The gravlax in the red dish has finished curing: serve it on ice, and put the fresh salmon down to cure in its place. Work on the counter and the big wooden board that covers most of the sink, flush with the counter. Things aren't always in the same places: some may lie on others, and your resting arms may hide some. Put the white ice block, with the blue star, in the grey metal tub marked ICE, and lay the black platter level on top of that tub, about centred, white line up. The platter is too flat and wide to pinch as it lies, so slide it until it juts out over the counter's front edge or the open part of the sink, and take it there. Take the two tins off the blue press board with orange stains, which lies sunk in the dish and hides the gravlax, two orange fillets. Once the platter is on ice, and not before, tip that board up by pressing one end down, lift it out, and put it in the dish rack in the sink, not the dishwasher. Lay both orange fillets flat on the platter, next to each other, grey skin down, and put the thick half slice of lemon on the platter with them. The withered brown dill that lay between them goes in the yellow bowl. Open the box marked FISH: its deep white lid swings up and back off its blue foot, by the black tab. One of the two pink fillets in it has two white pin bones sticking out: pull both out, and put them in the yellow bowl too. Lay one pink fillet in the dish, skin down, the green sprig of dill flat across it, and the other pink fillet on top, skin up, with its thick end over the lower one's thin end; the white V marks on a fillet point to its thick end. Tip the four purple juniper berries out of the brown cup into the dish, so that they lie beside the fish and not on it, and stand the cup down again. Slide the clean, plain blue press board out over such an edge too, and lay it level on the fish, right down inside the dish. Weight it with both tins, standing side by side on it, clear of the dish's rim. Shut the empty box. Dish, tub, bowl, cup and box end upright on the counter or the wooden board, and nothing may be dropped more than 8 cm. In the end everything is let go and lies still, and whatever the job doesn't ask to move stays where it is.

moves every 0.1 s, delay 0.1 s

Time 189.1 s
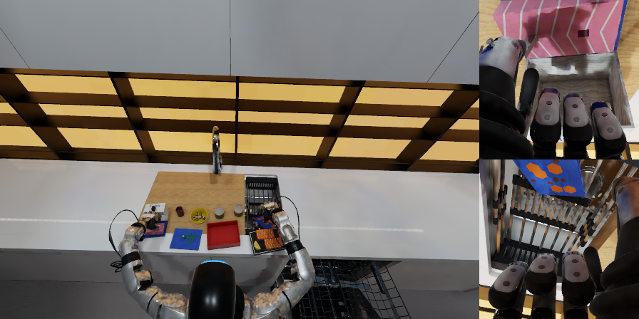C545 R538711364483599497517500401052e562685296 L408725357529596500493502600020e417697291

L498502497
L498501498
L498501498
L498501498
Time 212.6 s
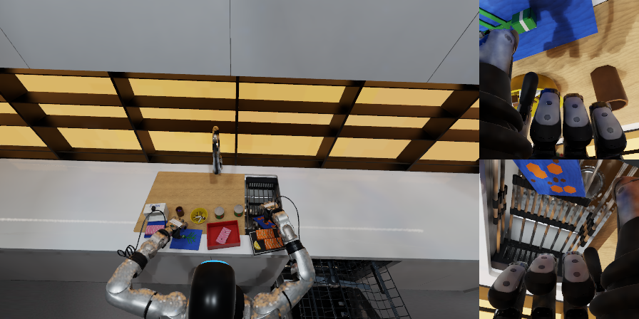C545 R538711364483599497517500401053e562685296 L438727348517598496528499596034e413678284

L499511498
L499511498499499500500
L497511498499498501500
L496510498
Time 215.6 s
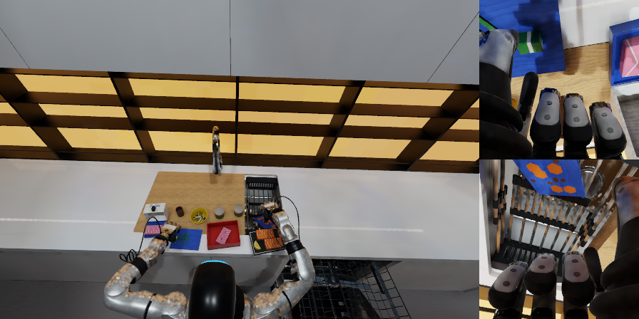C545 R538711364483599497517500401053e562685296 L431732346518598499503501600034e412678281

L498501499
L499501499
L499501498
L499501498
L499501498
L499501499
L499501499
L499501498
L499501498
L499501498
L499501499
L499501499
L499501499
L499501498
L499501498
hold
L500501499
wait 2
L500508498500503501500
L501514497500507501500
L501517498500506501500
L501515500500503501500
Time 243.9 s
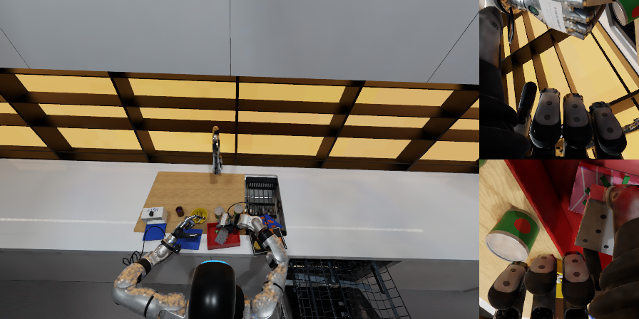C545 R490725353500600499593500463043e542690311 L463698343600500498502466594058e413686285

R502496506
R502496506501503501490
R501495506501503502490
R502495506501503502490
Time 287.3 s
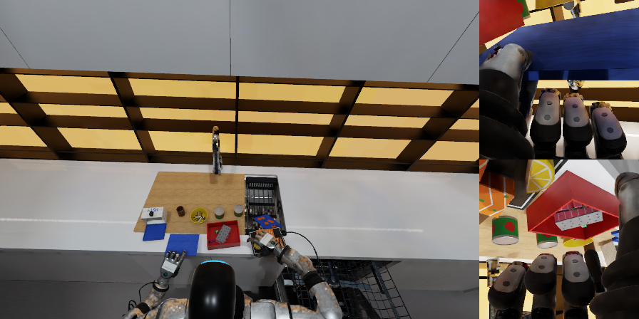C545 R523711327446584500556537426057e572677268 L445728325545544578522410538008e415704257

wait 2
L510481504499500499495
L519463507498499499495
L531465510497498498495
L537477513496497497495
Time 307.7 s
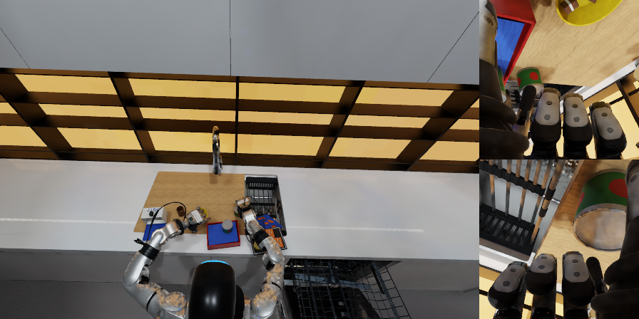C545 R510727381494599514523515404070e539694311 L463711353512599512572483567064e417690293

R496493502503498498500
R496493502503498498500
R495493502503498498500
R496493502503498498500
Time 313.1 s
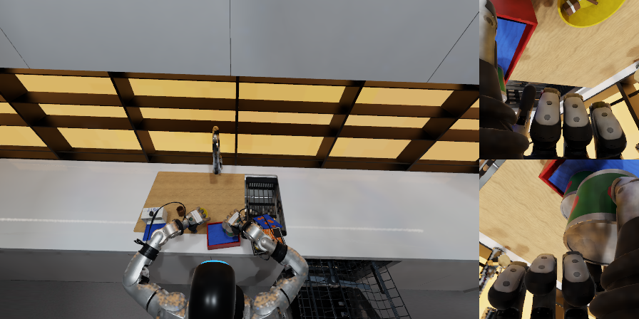C545 R498702343488599510570515430053e558687301 L463711352513599511572483568065e417690293

R477500478503479501490
R475508492503483501490
R478516511503490501490
R484518521503496499490
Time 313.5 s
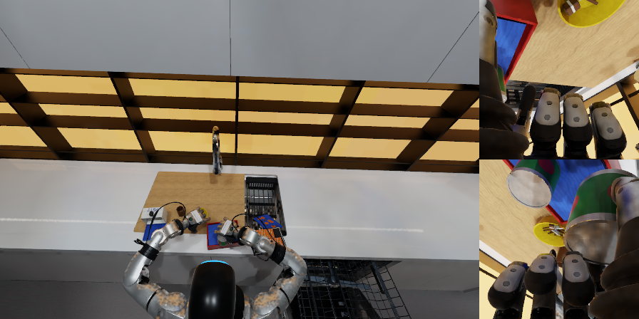C545 R490704336484599507584517448053e557688302 L463711352513599511572483568065e417690293

R488515524503499499490
R490511521503499499490
R493506515503500500490
R495505510503500500490
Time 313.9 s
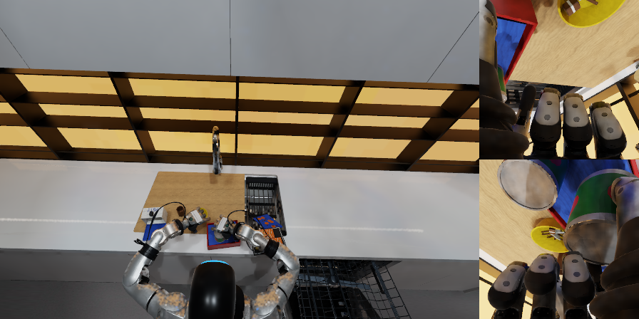C545 R486711343485599506585516449053e552691305 L463711352513599511572483568065e417690293

R495505506504499500490
R495506504503499500490
R496505503503499500490
R496503503503499501490
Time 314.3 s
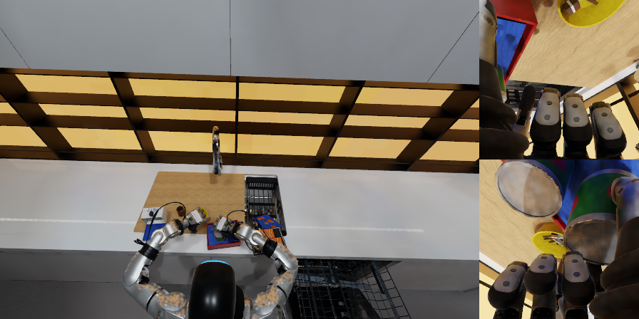C545 R486714344485599506584516449053e551692305 L463711352513599511572483568065e417690293

R496503503503499501490
R496504503503498501490
R496502502503498500490
R496499502
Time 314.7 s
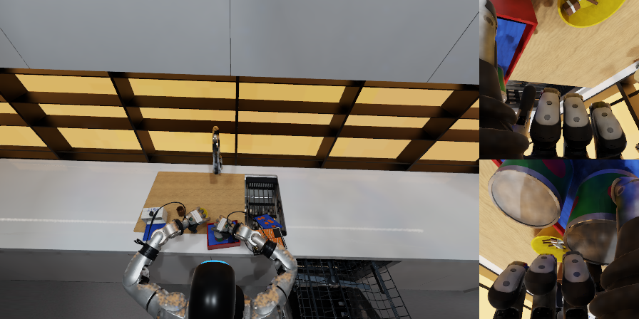C545 R485717345485599507584516449053e551693305 L463711352513599511572483568065e417690293

R496496501
R496495501
R496495501
R496495501
R496495501
R496494501
R496495501
R497495501
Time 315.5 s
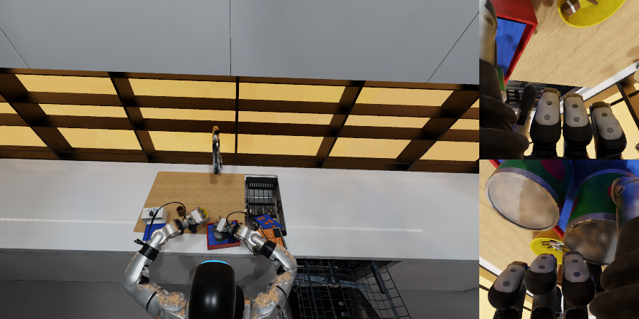C545 R485718345485599507585516449053e550694305 L463711352513599511572483568065e417690293

R497495501
R497495500
R497495500
R498495500
R498496501
R498496501
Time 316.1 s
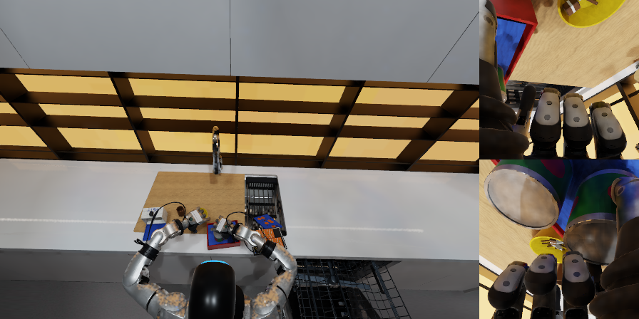C545 R485717345485599508585517450053e550694305 L463711352513599511572483568065e417690293

R498496501
R498496501
R498496501
R499497501
R499498500
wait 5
R500504501 L485501504500493500500
R500509501500501501490 L470501507501487500500
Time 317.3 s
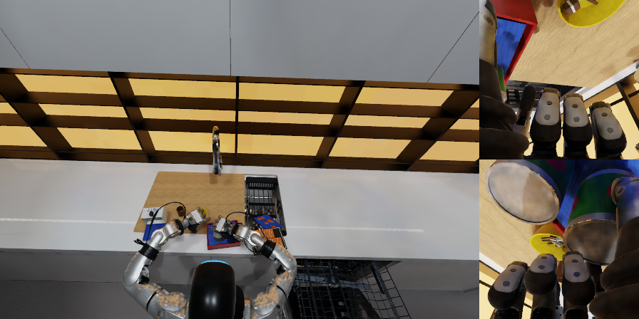C545 R484717345485598509585517451053e550694305 L462712352513599511571483569065e417690293

R500510501 L471500508501487499500
R501509501 L471498509502487499500
R501505500 L467498510502485499500
R502504500 L470498509502486499500
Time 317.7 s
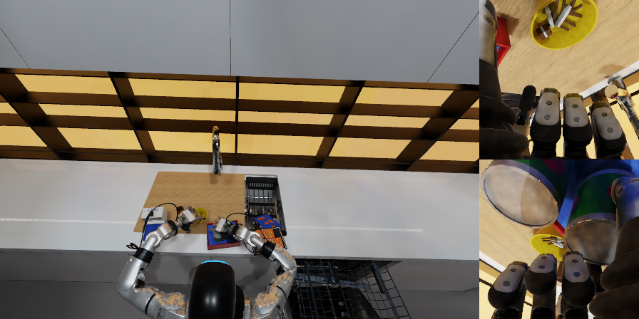C545 R484718346484598510585519450053e550694305 L452712354511599513560483579065e415688289

R501504499499500500519 L470497509503486499500
R501504499499500500519 L465498510502484499500
R502504499498500499510 L470498508502486499500
R502505499 L468498509502486499500
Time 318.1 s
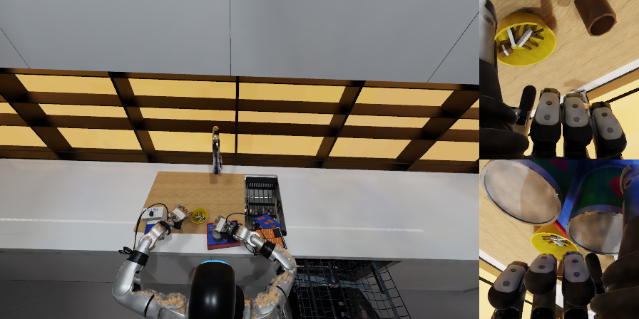C545 R484718346483598510585520451064e550694305 L440713357508598516545482588065e413687286

R502505499 L464498510502484499500
R502504499 L468498509502486499500
R503495498 L466498509502485500500
R504487497 L462499509502484500500
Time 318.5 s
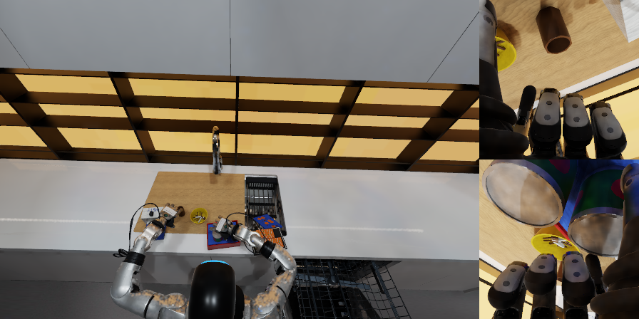C545 R484718346484598510585519450064e550694305 L429712360506598519528480594065e413687284

R503486496 L467499508502486500500
R503484496 L465499508502485501500
R504482496 L462500509502483501500
R504485497 L467500508501486501500
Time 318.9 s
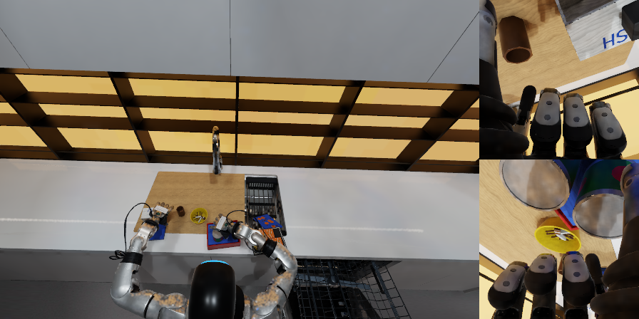C545 R485712346484598510585519450064e551692306 L419712363504598521513479597065e413687285

R503493497 L465500508501485501500
R502500498 L462500508501484501500
R502502499 L467501506500486501500
R502502499 L468502504500486502500
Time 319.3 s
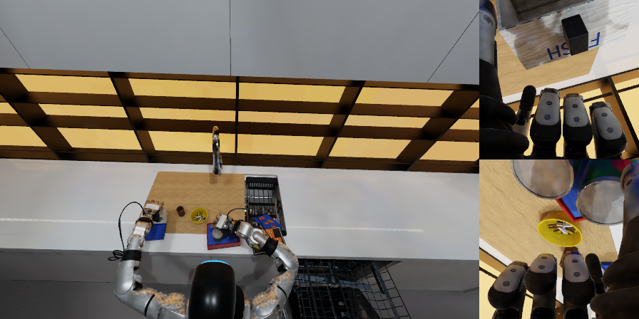C545 R485709345484598510585519450064e551690306 L406712366500597524493476597065e414688288

R502502499 L471502504500488502500
R502502499 L472502504500489501500
R502502499 L476502503500490501500
R502502499 L483502502499493502500
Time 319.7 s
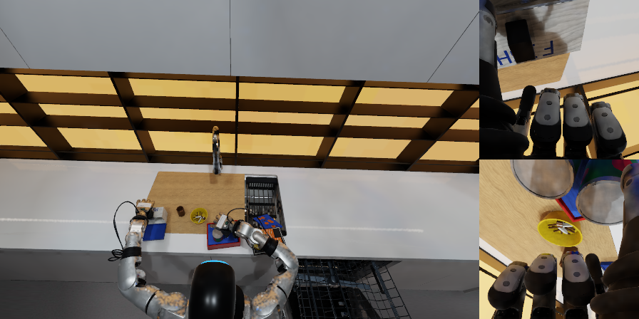C545 R485709345484598509585519450064e551690306 L398712368498597524481476595065e416688291

R501502499 L488505501499495502500
L490507501499497502500
L491508501500497502500
L492507501500498502500
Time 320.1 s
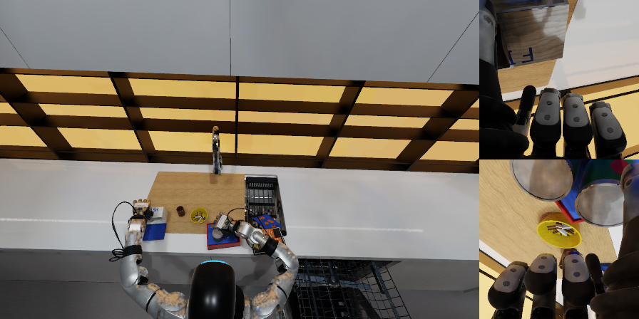C545 R486709345484598509585518450064e551690306 L395713369496597524475476594065e417689293

L493506501500498502500
L493508501499497502500
L495506501
L496503501
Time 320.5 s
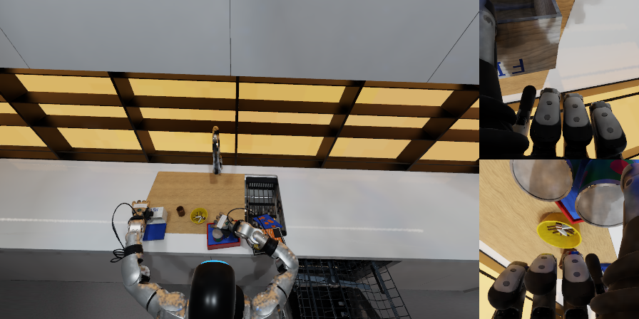C545 R486709345484598509585518450064e551690306 L393716369496597524473476593065e418690294

L497501500
hold
hold
hold
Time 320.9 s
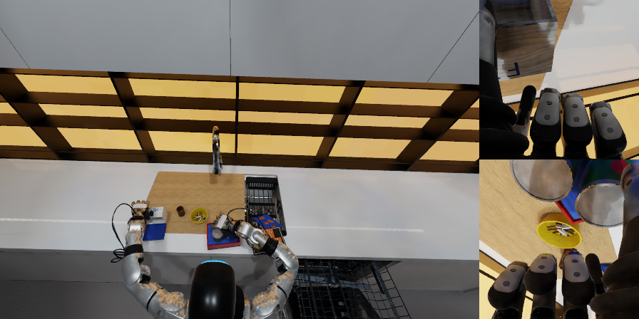C545 R486709345484598509585518450064e552690305 L392716369495597524471475593065e418690294

R515497498499503505500 L500509499499501503500
R529493496497507511500 L500517499499502503500
R525489495498506512500 L500517499499501503500
R522485494499504513507 L501507488
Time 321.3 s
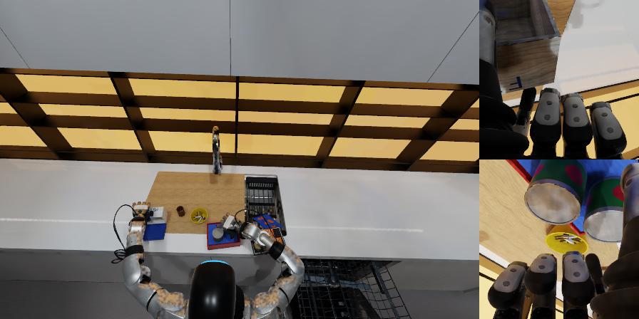C545 R493710344479598506580521444064e557691301 L392719369493597524473475593065e417691293

R527485494499505514507 L501499476
R526487495499505512500 L507493479
R524484494500505513500 L510492479
R528484495499506515500 L508491475
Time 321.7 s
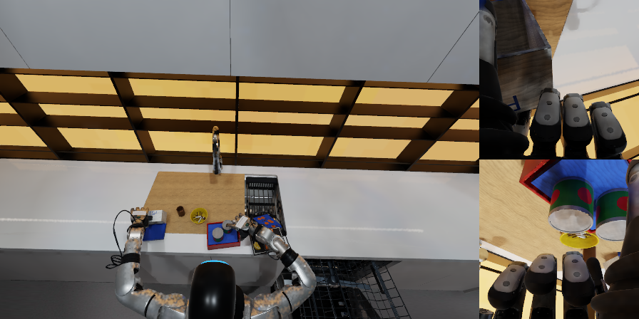C545 R504707343467594506572529437070e564690291 L391720361490597522474476593065e414690285

R526486496499506513500 L507492478
R526484497500505514506 L508496477
R530484496499507515506 L507498474502501498500
R527487497499506512500 L505498478
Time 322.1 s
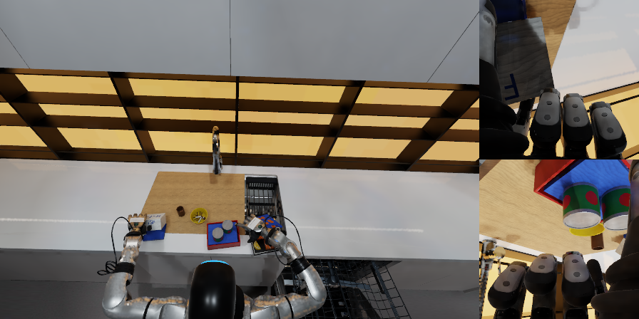C545 R514704341454588506561537430074e569688282 L392720351490597521474477594065e411684276

R527484497499506513500 L507501480503500497500
R532483497499507515500 L506505478504500497500
R530486498499507513500 L503507479
R514487500502503508500 L503511483502498497500
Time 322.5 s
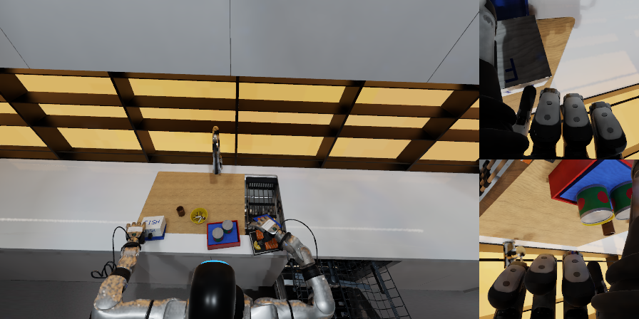C545 R526702339442581507549542423075e571684274 L394721342491597523476476594065e412672271

R504490501502501504500 L500516481500498498500
R502495501 L497518481502498500500
R502497501 L496518484505498501500
R502498501 L495512490504498501500
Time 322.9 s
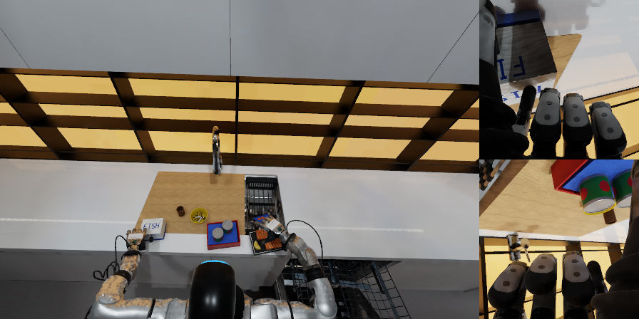C545 R528699339439578509546545423075e572683273 L396725338494596527475472593065e414667272

R502498501 L495507492
R502498501 L497492488497498500500
R501499500 L499478484497498500500
L511475492498498499509
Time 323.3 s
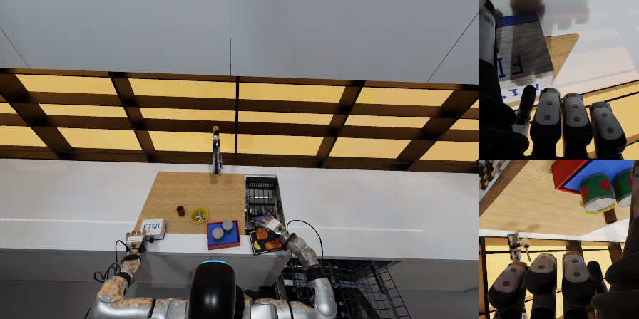C545 R528699339438578509545545423075e572683273 L396723336492595530476469592065e415666272

L521481500499497498509e505490487
L522488503497497499500
L512496499495497501500
L510497500496498502506
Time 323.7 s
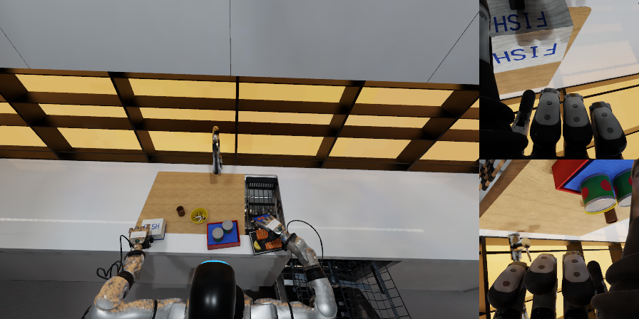C545 R528699339438578510545545423075e572683273 L404714337495595531474468591072e418660269

L510492505499499502506
L510491505e496506496
L508492505e494509496
L505496503
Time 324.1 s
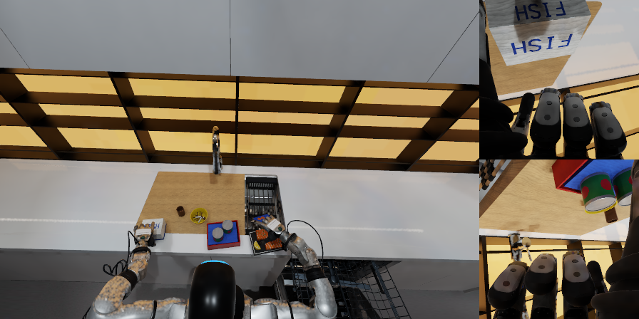C545 R528699339438578510545545423075e572683273 L409711339495595531474469591077e417660268

L501500499497498502500
L502497502
L503496503
L503495504
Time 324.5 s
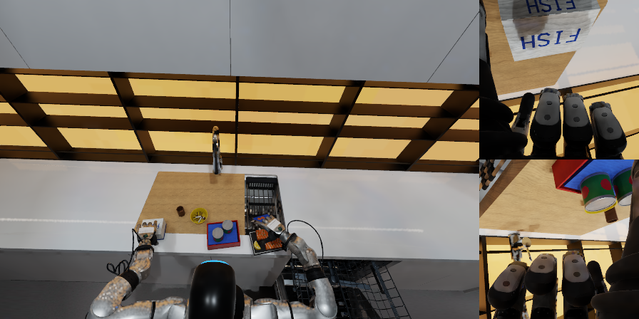C545 R528699339438578510545545423075e572683273 L412710340495595529473471592077e416662268

L503496503
L501497502e496507500
L498499501e497506499
L495501499
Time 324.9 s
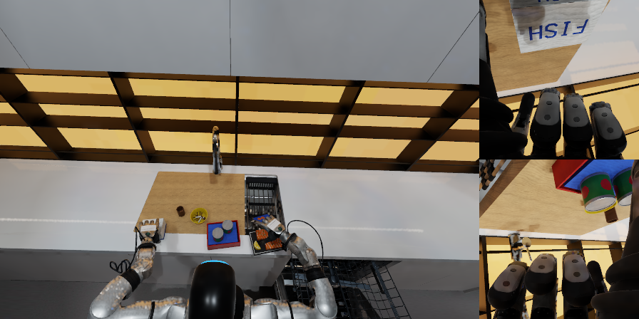C545 R528699339438578510545545423075e572683273 L414708341495595530473469591077e415663268

L494505497498499502500
L496502499
L496501500
L496500500
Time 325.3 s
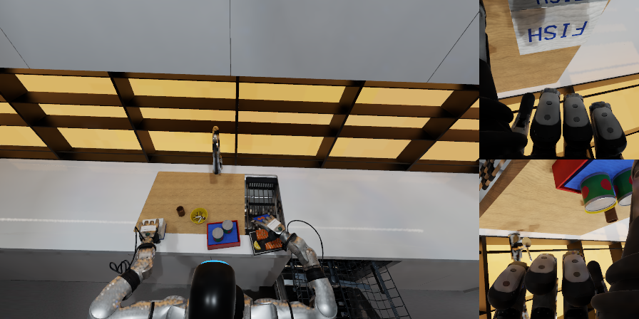C545 R528699339438578510545545423075e572683273 L414709341495595529473470592077e415664268

L496500500
L496500500
L496500500
L496500500
L495500500
L496500500
L496500500
L496500500
L496500500
L496500500
L496500500
L496500500
L496500500
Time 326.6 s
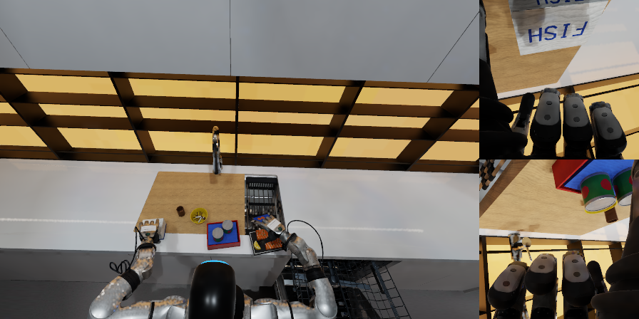C545 R528699339438578510545545423075e572683273 L414709341495595529473470592077e415664268

L496500500
L496500500
L496500500
L496500500
L496500500
L494503506496492499500
L493505512492486496500
L492502517492482495500
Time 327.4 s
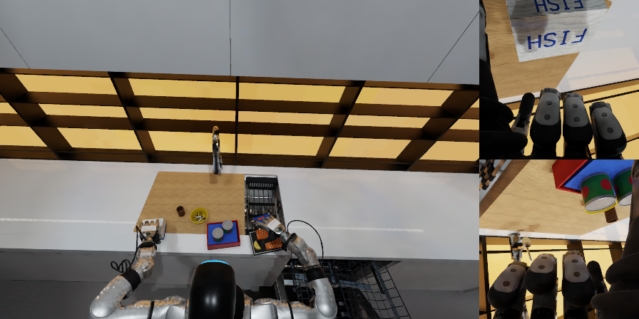C545 R528699339438578510545545423075e572683273 L414712341496597524469476592077e414668270

L488494519494480497500
L486495518493479498500
L485502515490479497500
L487510512488479496500
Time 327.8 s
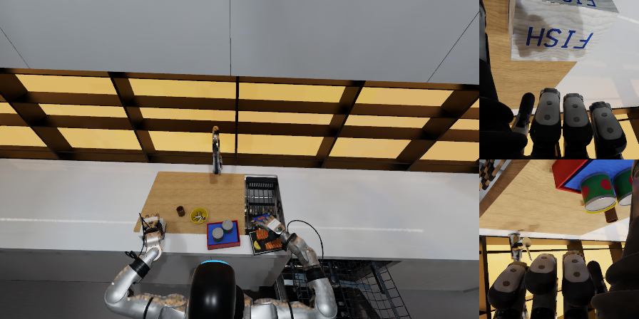C545 R528699339438578510545545423075e572683273 L412712349500599514449488585077e412685282

L488511512488480495500
L490510513489480495500
L490509513489481494500
L491510513489481494500
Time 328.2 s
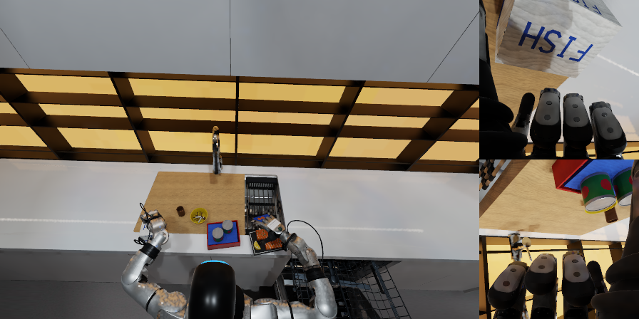C545 R528699339438578510545545423075e572683273 L410715355506600502430503571077e418688295

L491510512489481494500
L492513509491485496500
L492516507493488497500
L495519504497494499500
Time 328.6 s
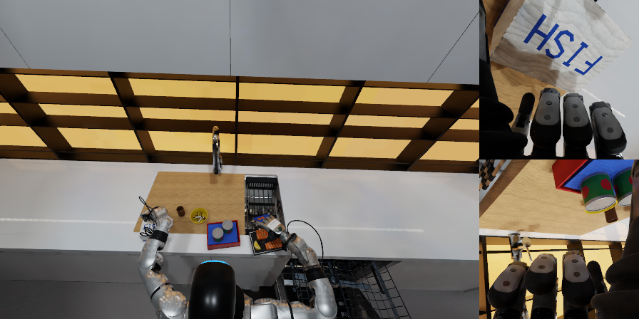C545 R528699339438578510545545423075e572683273 L408720359515599492418517554077e427688305

L498521502
L502513497
L507504494
L509497493502503500500
